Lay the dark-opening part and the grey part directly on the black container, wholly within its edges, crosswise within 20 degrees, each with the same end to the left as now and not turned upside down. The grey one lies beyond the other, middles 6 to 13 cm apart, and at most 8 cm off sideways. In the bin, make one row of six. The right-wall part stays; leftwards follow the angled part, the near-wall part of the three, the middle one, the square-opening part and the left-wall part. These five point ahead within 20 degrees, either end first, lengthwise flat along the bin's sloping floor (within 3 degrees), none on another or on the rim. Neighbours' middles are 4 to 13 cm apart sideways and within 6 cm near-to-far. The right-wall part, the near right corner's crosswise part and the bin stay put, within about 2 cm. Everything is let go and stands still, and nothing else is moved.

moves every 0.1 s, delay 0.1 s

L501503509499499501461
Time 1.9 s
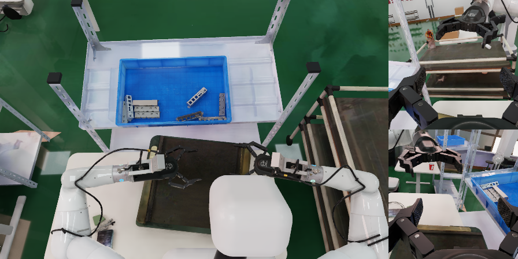C561 R528706335403509521519482597099e633709261 L508706330599507514513514402099e402715267

L502505519499497501461
L504507529499495502471
L504508534498494503490
L503504525499496502500e500494507
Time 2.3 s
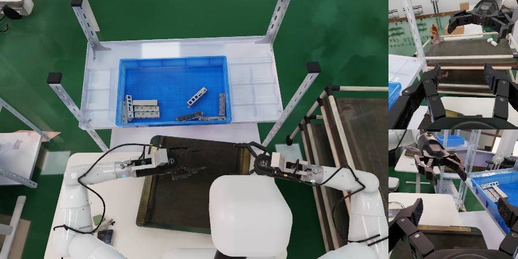C561 R528706335403509521519482597099e633709261 L509710340597512520519512403060e403714270

L503504525499496501500e501494507
L502508532498494502500
L502509537498493503500
L503508536499494503500
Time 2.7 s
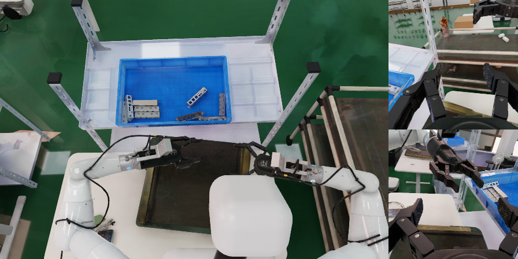C561 R528706335403509521519482597099e633709261 L510713351595515527526510404060e404712274

L503507536499493503500
L503508536498493503500
L503504523499496502500
L502505524499496502500
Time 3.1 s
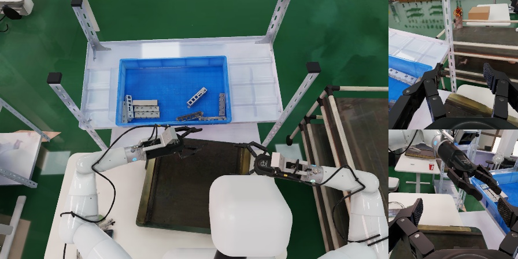C561 R528706335403509521519482597099e633709261 L510717364592520535533509406060e407711278

L501508531498494503500
L501510536498493503500
L502504524499496502500
L501505524499495502500
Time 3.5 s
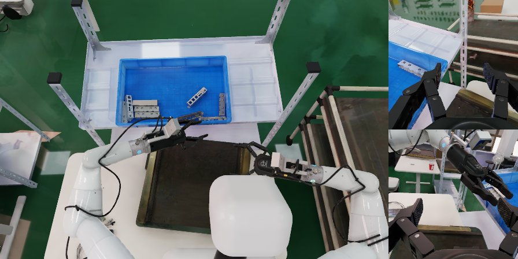C561 R528706335403509521519482597099e633709261 L510721376588525541540508409060e410710283

L500508531498494503500
L500511535498493503500
L501504524499495502500
L500505524499495502500
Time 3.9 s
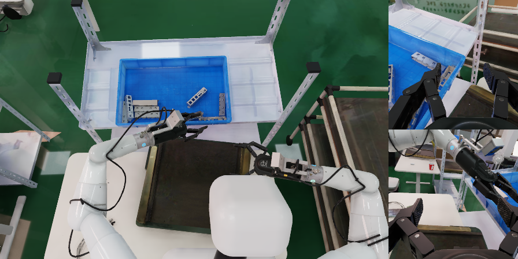C561 R528706335403509521519482597099e633709261 L510724387583529548548507413060e413708287

L498509531498493503500
L498510532498493504500
L498508531498493504500
L496509533498492504500
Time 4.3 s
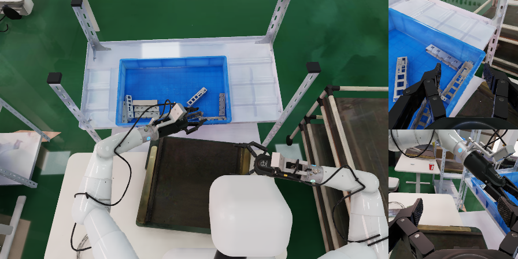C561 R528706335403509521519482597099e633709261 L508729399576535555556506418060e417706291

L495510534498492504500
L494510533498492504500
L493510534498491504500
L494509530498492504500
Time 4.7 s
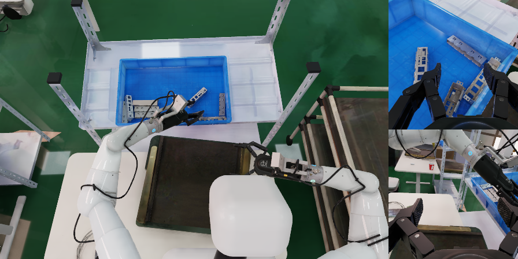C561 R528706335403509521519482597099e633709261 L504735413566542562566507425060e421702296

L493509528498492505500
L492508527498492505500
L494506523498493504500
L495505519498494503500
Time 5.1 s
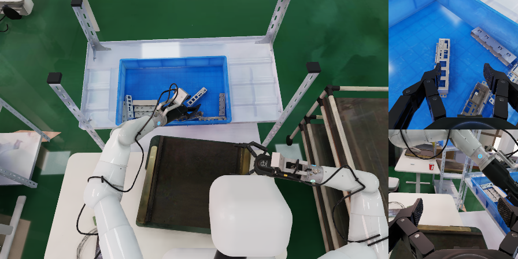C561 R528706335403509521519482597099e633709261 L500739423555548568574508433060e427698301

L495504515499495503500
L496503512499496502500
L497503510500497502500
L498502508
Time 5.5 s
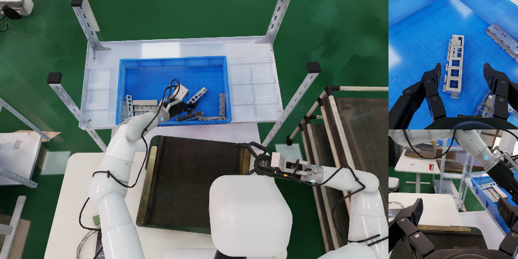C561 R528706335403509521519482597099e633709261 L497741429549551570578510438060e430696303

L498502506499498501500
L497502506499497501500
L498501506
L499502505500498501500
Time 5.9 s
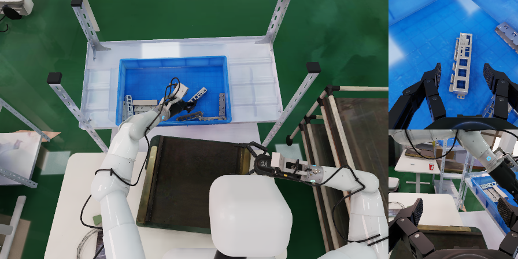C561 R528706335403509521519482597099e633709261 L496743431547553571579511440060e432695304

L498501505
L501499502
L501499501
L501498501
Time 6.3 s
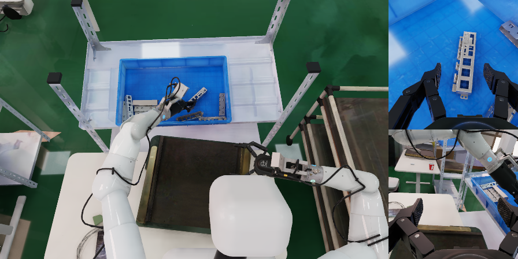C561 R528706335403509521519482597099e633709261 L495743432545553572580510442060e433695305

L501498501
L501499501
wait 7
L500509498500502502495
L499517496500504502495
L499520495499503501500
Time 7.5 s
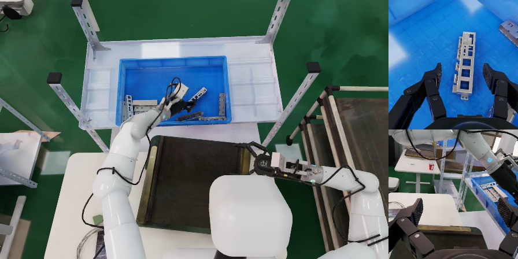C561 R528706335403509521519482597099e633709261 L496745432547553571578513439056e434696305

L498518495498502501500
L500514497
L500511500
L501510500
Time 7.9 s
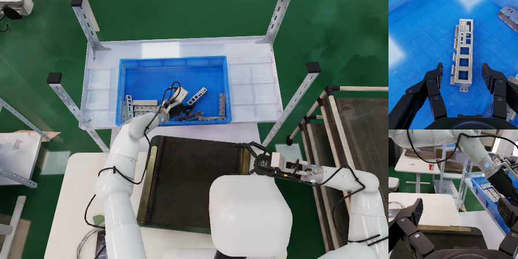C561 R528706335403509521519482597099e633709261 L495751431547555569577513437056e435697305

L501509500
L500509500
L500509501
L500507500
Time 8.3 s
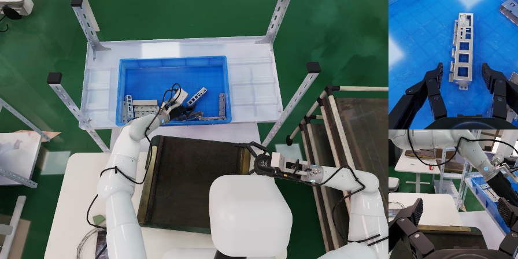C561 R528706335403509521519482597099e633709261 L495754431547555569577513437056e436699305

L501504500
hold
hold
hold
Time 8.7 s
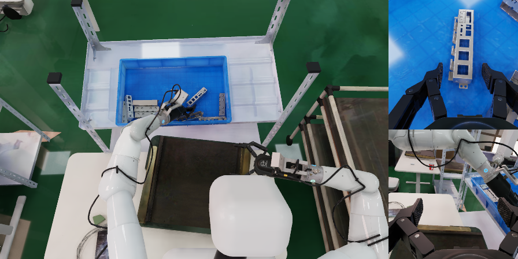C561 R528706335403509521519482597099e633709261 L495755431547555569577513437056e436699305

hold
L500500500500501500460
L500500500500501500460
L500500499500500500460
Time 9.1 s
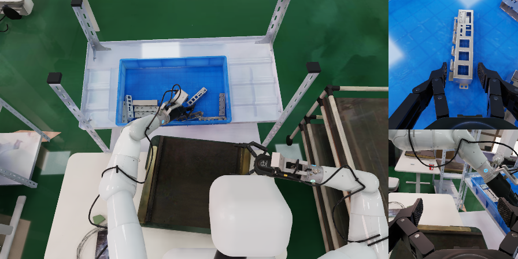C561 R528706335403509521519482597099e633709261 L495755431548555569576513437030e437699305

L501499499500500500471
L499500499500500501471
L498501500500500501471
hold
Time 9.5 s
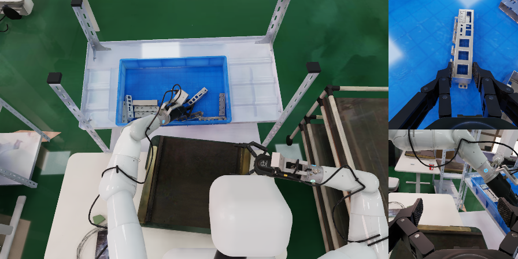C561 R528706335403509521519482597099e633709261 L495755431548555569576513437030e436699305

hold
L499491498
L499482496
L503477495500496499490
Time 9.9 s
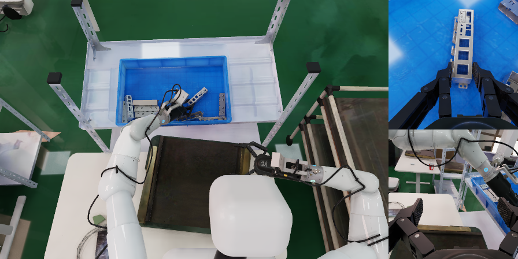C561 R528706335403509521519482597099e633709261 L496752430548555569577512437030e435699305

L507479495500491497490
L514487495501489497490
L517496494500486496490
L521501493500484495490
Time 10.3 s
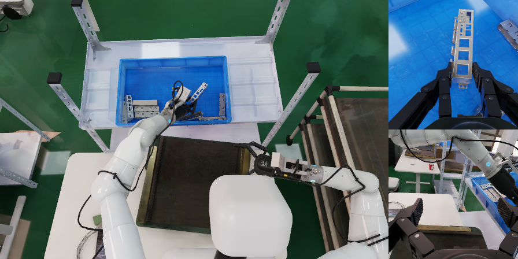C561 R528706335403509521519482597099e633709261 L498747429538553576588505453030e433699304

L526500492500484494490
L530501491500484494490
L531502491499485494490
L526509493499489495490e536507507
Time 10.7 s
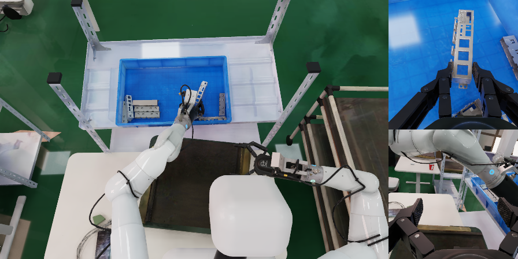C561 R528706335403509521519482597099e633709261 L505747427522551583597495477030e443705305

L521512496499493497490e524501504
L511512499500495499490
L505505501
L503508499e501494502
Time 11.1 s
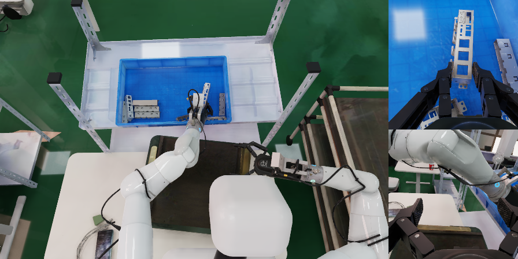C561 R528706335403509521519482597099e633709261 L511750426517550585598491485030e451706306

L499509500e497491503
L496505503
L496505504
L497507503
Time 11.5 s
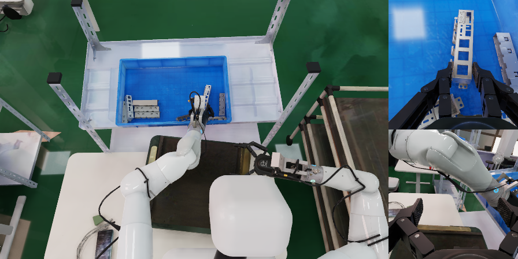C561 R528706335403509521519482597099e633709261 L511753427517550585598491485030e451705307

L498508501e500495502
L500505500e500493502
L498499502
L497499501
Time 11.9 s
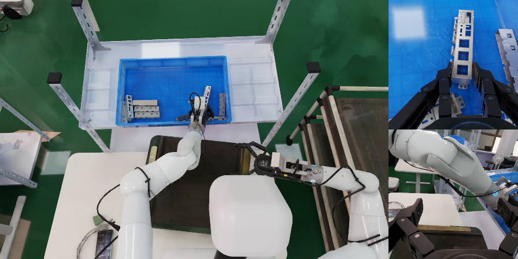C561 R528706335403509521519482597099e633709261 L511755427517551584598491485029e451705307

L498500501
hold
hold
hold
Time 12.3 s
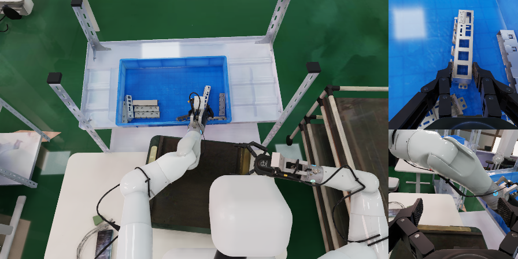C561 R528706335403509521519482597099e633709261 L511755427517551585599491485029e451705307

hold
L499500500500500500521
L499500500500500500521
L499500500500500500518
L499500500499500500505
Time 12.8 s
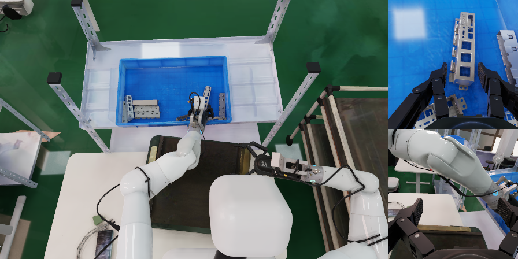C561 R528706335403509521519482597099e633709261 L511755427517551585599491485048e451704307

hold
hold
hold
L498493498
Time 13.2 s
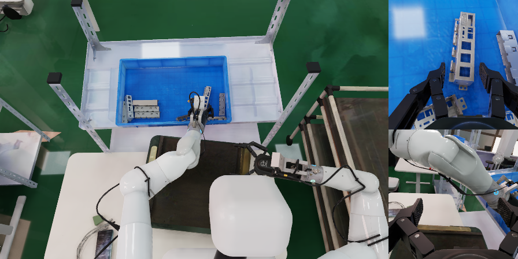C561 R528706335403509521519482597099e633709261 L511755427517551584598491485049e450703307

L497484496500500501500
L496478495499504503500
L494477493498507505500
L488482494497509507500
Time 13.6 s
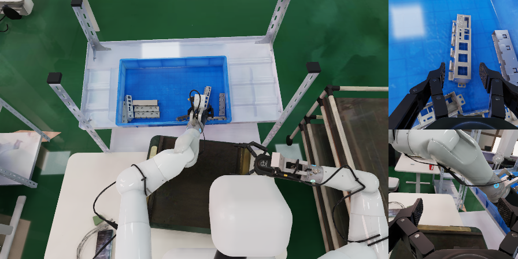C561 R528706335403509521519482597099e633709261 L510750424520554582598495480049e447697308

L487489493496511509500
L486493494496512510500
L485494495496513510500
L486495495495512510500e490470500
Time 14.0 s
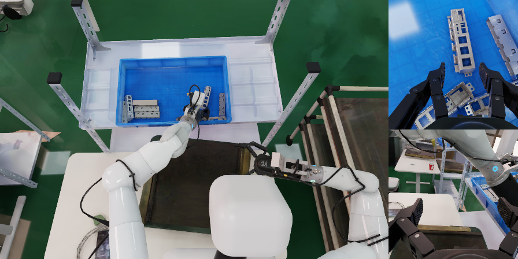C561 R528706335403509521519482597099e633709261 L507748420527563573591508460049e441687309

L486494496495511509500e496472500
L488492496496512509500
L488494496496510508500
L492497496497506506500
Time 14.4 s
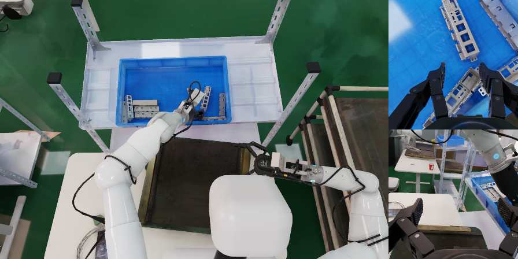C561 R528706335403509521519482597099e633709261 L501748417529572563581517443049e440678309

L498497496497506504500
L498499495497507505500
L496499496497506505500
L499499496497505504500
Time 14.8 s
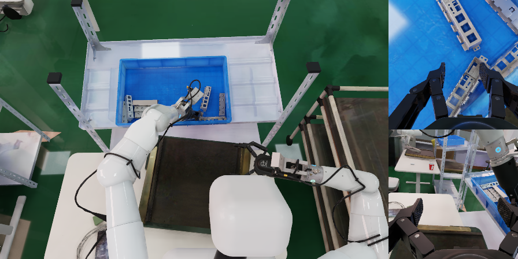C561 R528706335403509521519482597099e633709261 L499747416529577557573521435049e444674310

L499499496497505503500
L499499495497506504500
L500499496498503503500
L504498498
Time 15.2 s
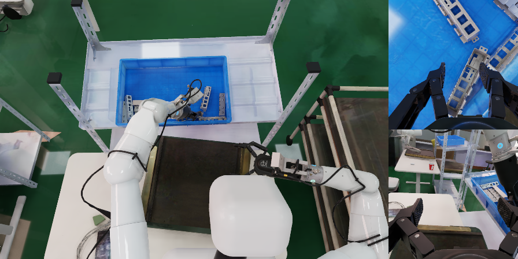C561 R528706335403509521519482597099e633709261 L498747415528580553568523430049e448671310

L504500499
hold
hold
hold
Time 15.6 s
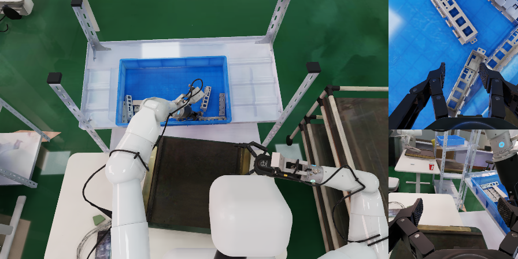C561 R528706335403509521519482597099e633709261 L499747414528580553567523430049e449671311

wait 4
L499508501500500500477
L499516503500501500477
L499522504500501500484
L500523504
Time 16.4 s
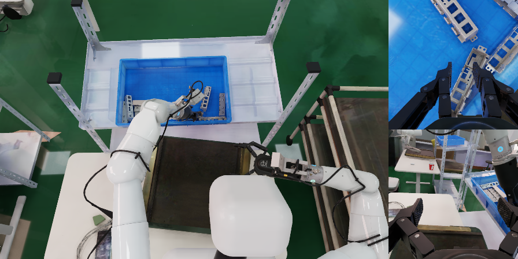C561 R528706335403509521519482597099e633709261 L498752416528580553567523429027e449674311

L500513507502500496500
L497504511504500492500
L491500514505499491500
L489502512505499492500
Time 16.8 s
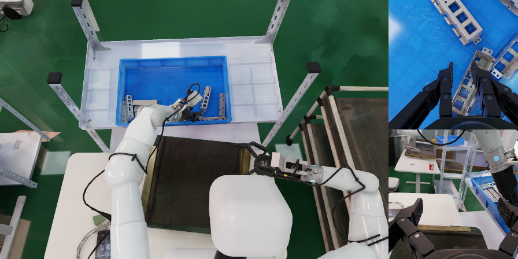C561 R528706335403509521519482597099e633709261 L498755419535575556568521430026e445680310

L492501510504500493500
L493501507503499494500
L493501507502498495500
L494501506503500495500
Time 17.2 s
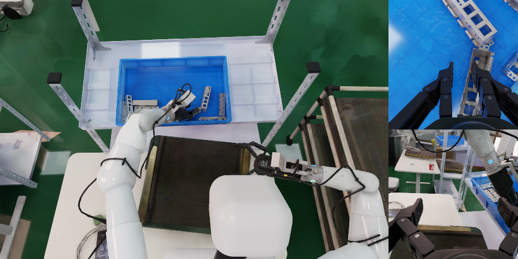C561 R528706335403509521519482597099e633709261 L495756422540569560569519431026e438686308

L494500507503499495500
L491501507502498495500
L496500504502500497500
L497500502
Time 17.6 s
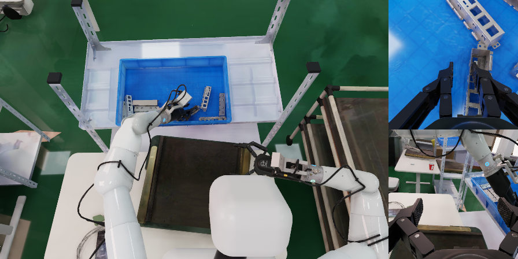C561 R528706335403509521519482597099e633709261 L494756425544565562570518431026e436689307

L498499501
L500497501
L500497501
L500497501
L500498501
L500498501
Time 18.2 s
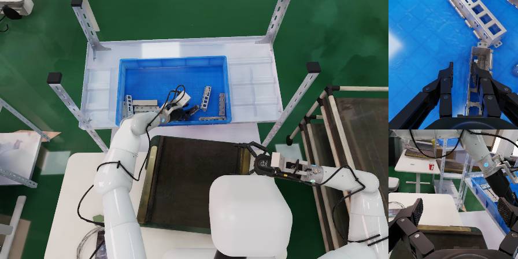C561 R528706335403509521519482597099e633709261 L494756425544565562571518431026e435690307

L499498501
hold
hold
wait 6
L500500500500500500474
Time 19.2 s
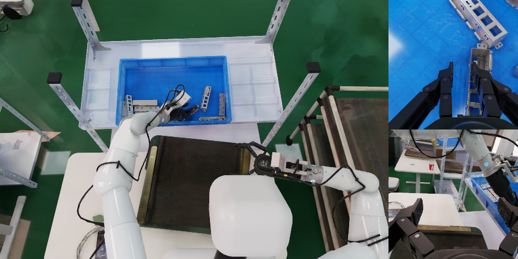C561 R528706335403509521519482597099e633709261 L493756425544564562571518432026e435690307

L500500500500500500474
L500500500500500500485
hold
hold
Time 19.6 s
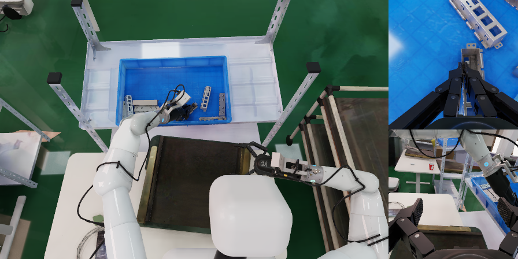C561 R528706335403509521519482597099e633709261 L493756425544564562571518432003e435689307

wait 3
L500491499
L500481498
L501465496502502501498
L501456494503503501498
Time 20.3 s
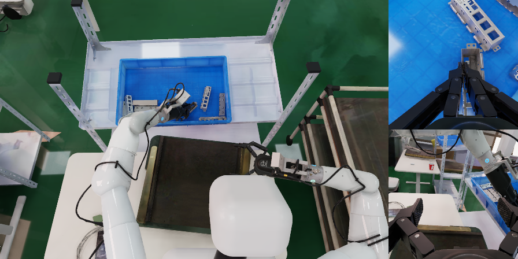C561 R528706335403509521519482597099e633709261 L494749424545565562570518431003e433686306

L501454490503503501498
L501456485502504501498
L503471475500506502498
L504483468499507501498
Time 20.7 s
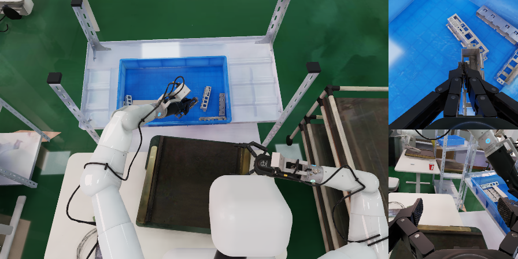C561 R528706335403509521519482597099e633709261 L495733417547564561566520427003e428679304

L504493474499505501498
L503500474498505500498
L506505468498506501498
L505507468497506501498
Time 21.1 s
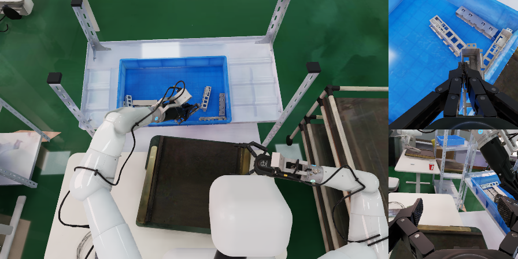C561 R528706335403509521519482597099e633709261 L497732405552566555560518422003e422678301

L505509467497507501498
L506509466497506500498
L507510464497507500498
L504508475497505500498
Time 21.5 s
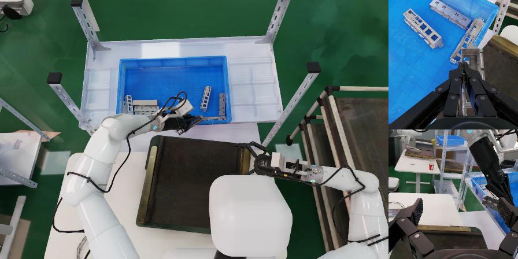C561 R528706335403509521519482597099e633709261 L500736391556568547551515416003e417679298

L503510477497504501498
L506513471498506501498
L508517465497507500498
L503512478498504500498
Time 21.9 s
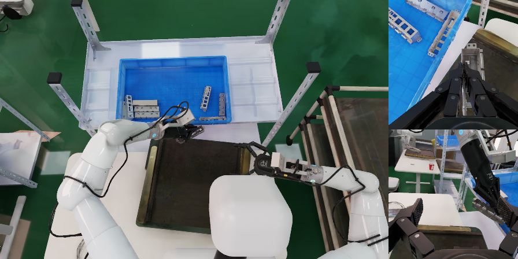C561 R528706335403509521519482597099e633709261 L502740380559570540545512411003e415681296

L503516482498504500498
L506522478497506500498
L507528473496507500498
L504519482497504500498
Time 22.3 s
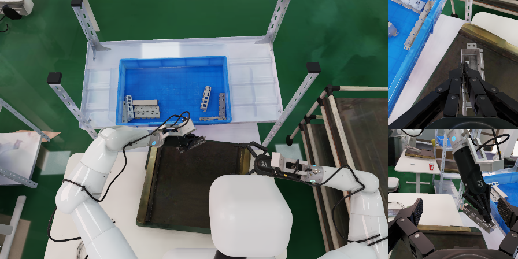C561 R528706335403509521519482597099e633709261 L504748372562571533538510408003e413685294

L504520483497504500498
L506525480498506500498
L506532476497506500498
L504522484497504500498
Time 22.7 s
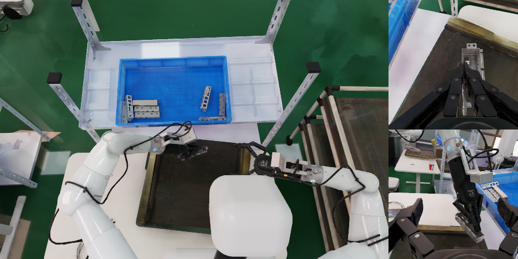C561 R528706335403509521519482597099e633709261 L505757365564573526531507405003e412690293

L505522484498504500498
L507527481498505500498
L507532475497506500498
L505523482498504500498
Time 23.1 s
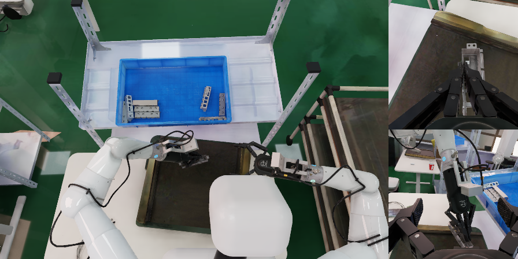C561 R528706335403509521519482597099e633709261 L507767358565573520524505403003e412695292

L505523483498503499498
L507527480498505499498
L506532476497505500498
L505522483498503500498
